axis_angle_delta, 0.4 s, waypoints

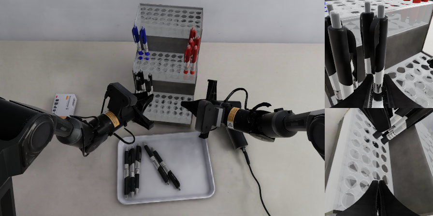R 423 -36 75, 45 80 -38, 74 -11 66, 0. L 436 77 90, 74 -62 -26, -65 -76 -2, 10. Camera 12 5 718, 52 4 -85, 4 -100 -2

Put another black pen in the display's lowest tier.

right position: -0.4 -0.2 -1.0; rotation: -0.57 0.82 0.01 1.9
left position: 0.0 0.0 -0.1; gripper: 2.2
